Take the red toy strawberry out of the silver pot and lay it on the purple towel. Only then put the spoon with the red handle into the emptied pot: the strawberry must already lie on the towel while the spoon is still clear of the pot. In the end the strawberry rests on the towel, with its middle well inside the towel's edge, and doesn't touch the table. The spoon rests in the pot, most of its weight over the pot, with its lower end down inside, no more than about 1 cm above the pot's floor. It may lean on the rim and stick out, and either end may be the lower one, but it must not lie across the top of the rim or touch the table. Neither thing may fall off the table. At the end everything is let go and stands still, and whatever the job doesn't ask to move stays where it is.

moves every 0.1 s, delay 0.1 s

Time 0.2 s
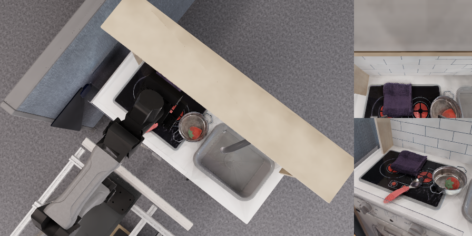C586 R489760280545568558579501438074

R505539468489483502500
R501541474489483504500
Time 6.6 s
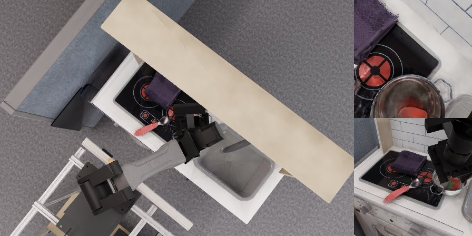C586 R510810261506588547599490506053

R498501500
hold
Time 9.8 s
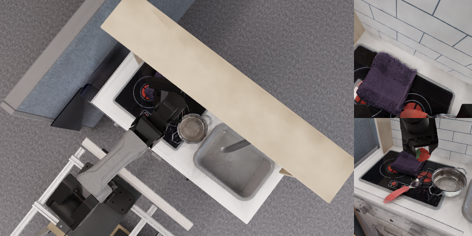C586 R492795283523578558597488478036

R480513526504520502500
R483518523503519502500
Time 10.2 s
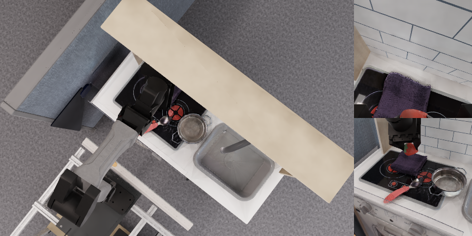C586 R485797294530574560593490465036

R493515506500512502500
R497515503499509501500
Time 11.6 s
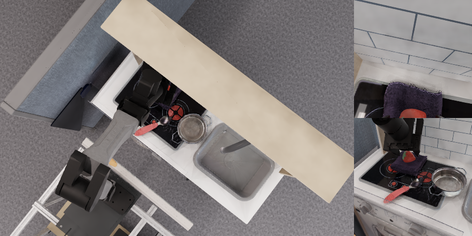C586 R485806299536573558589492454067

R498508497
R498506497
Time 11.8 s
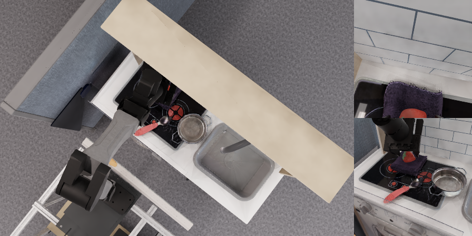C586 R485806299536574557588492454065

R498504498
R498502499
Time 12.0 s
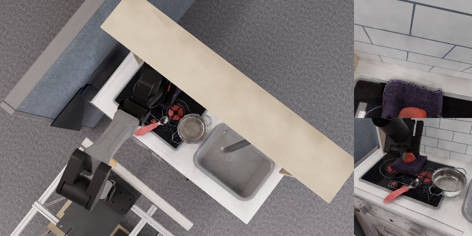C586 R485807298537574556588492453065

hold
hold
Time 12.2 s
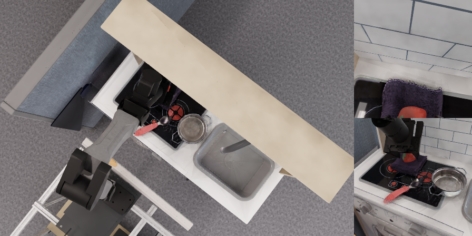C586 R485808298537574556588492452065

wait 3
R498483500502500499500
R496467500503499498500
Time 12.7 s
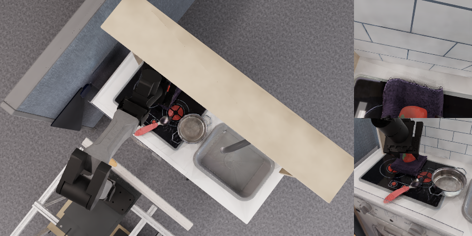C586 R484808298537575555588492453065

R491456492503504500500
R491445491505508500500
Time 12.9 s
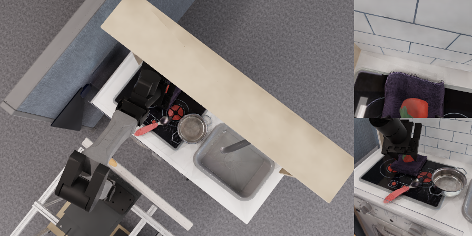C586 R482807295535578552588492453065

R492448487506514502485
R494453485506519503485
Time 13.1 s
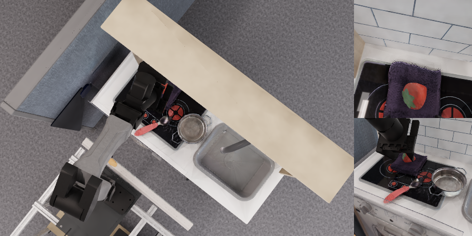C586 R479802290535580549586493450060

R493465479504521504495
R492474476503521505507
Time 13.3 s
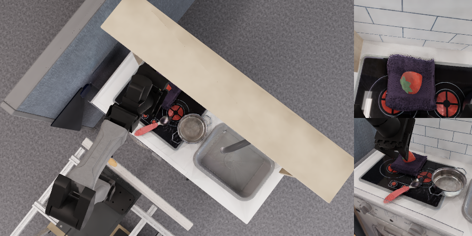C586 R476799284536582544582494443048

R495479482504517503500
R494479479504519504500
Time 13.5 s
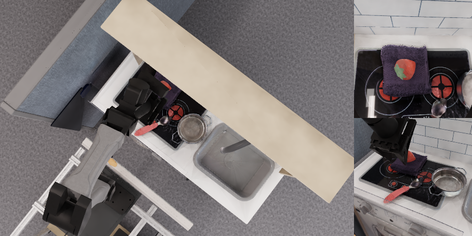C586 R474797279537585538576496435050

R492481472503520505500
R496483480503516503500
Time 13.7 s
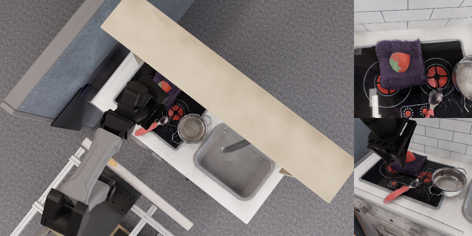C586 R472796275538586533570497429050

R497486483504515503500
R495491479502515504500
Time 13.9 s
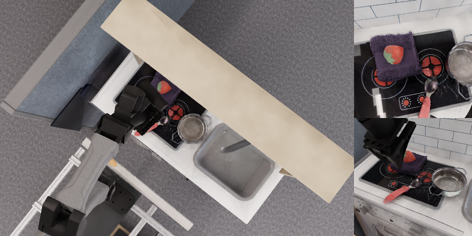C586 R470794271538587531565498424050

R495491477502515504500
R497491484503512502500
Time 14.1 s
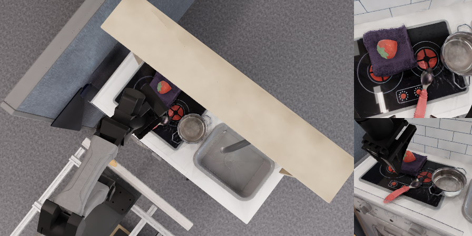C586 R468794268537589527560499420050

R499498488502511502500
R500503490501510502500
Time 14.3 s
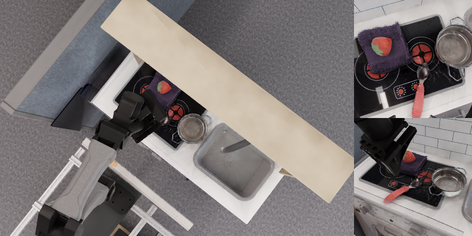C586 R467793265538589526556500417050

R500506490500509503500
R500505491500508503500
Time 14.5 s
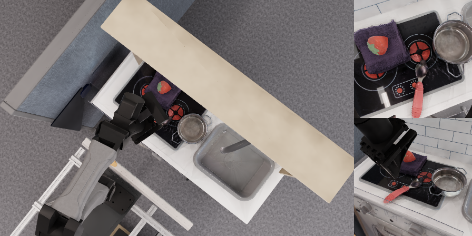C586 R467794264537590524552501415050

R500505492499507503500
R500506492499507503500
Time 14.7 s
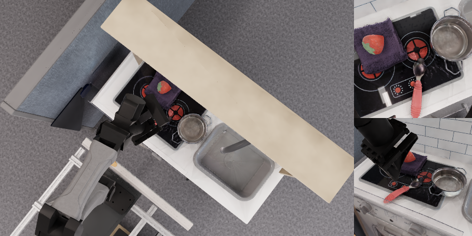C586 R467795264537590523550501413050

R499507492499507503500
R500506493499506502500
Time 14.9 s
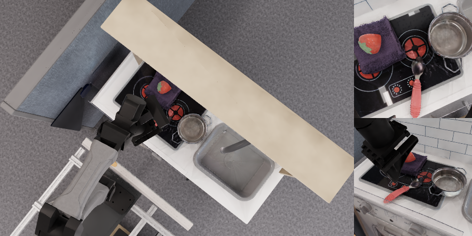C586 R467796263537591521547501412050

R501503495499504502500
R502501496500503501500
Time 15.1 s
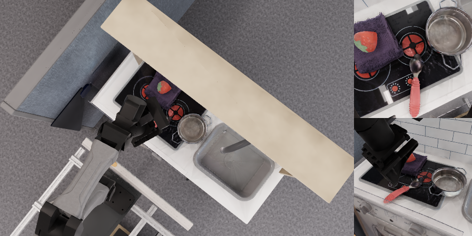C586 R466797262536591520546501411050

R502499497
R501499497
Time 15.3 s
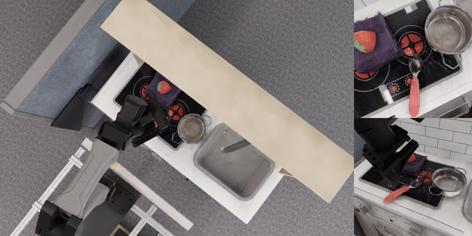C586 R466798262536591519545501411050

R502498497
R502498497
R501498498
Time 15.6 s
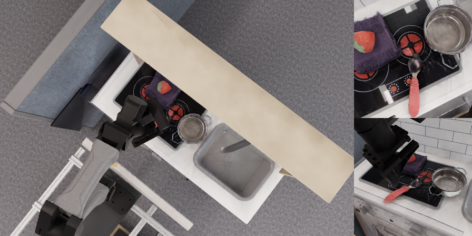C586 R466798262536591519544501410050

R500498499
hold
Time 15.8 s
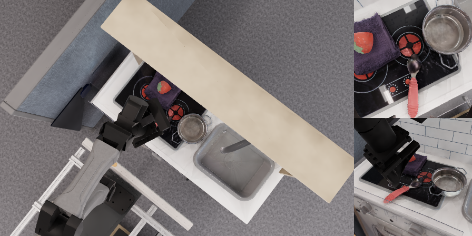C586 R467798261536591518544501410050

hold
hold
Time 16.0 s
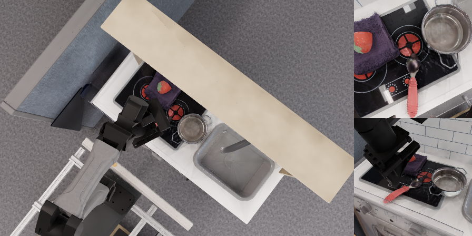C586 R467798261536592518543501410050

hold
hold
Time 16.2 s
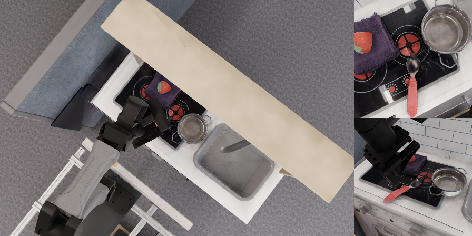C586 R467798261536591518543501410050

hold
hold
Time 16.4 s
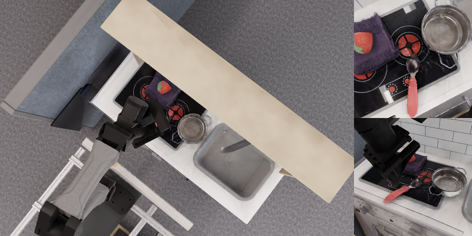C586 R467798261536591519543501410050

R502510502
R505521504500502500500
R503519502
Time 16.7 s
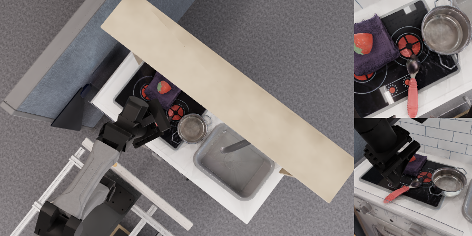C586 R467798262537591520543502410050

R501522500
R503522501
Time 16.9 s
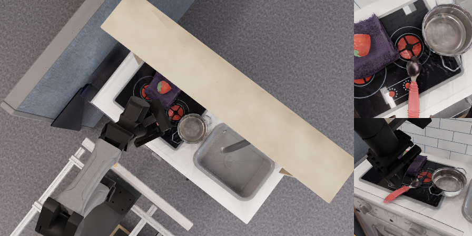C586 R468801262537591519542502409050

R503519500
R501519498
